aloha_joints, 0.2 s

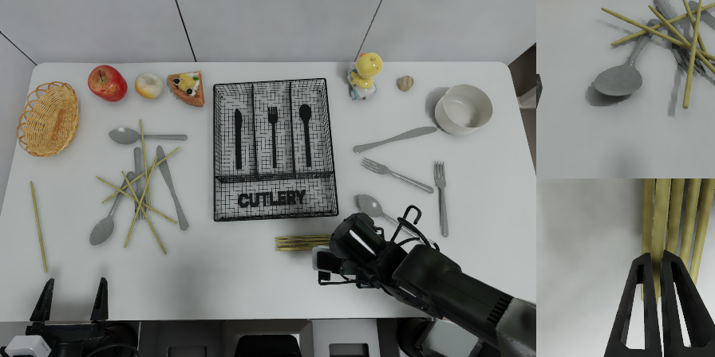R joints 47 90 -49 36 -12 -44, 186 -188 28, 26 0 -97, 97 0 26, 3. L joints -2 2 -2 4 2 -4, 129 336 96, 99 -1 -11, 0 -100 8, 92. Camera 147 1 699, 27 -1 -96, -2 -100 1
[-0.031, 0.039, -0.031, 0.066, 0.026, -0.074, 1.00, 0.826, 1.578, -0.848, 0.629, -0.208, -0.767, 0.04]

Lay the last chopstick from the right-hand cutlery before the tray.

[-0.031, 0.039, -0.031, 0.066, 0.026, -0.074, 1.00, 0.871, 1.594, -0.814, 0.591, -0.217, -0.749, 0.00]
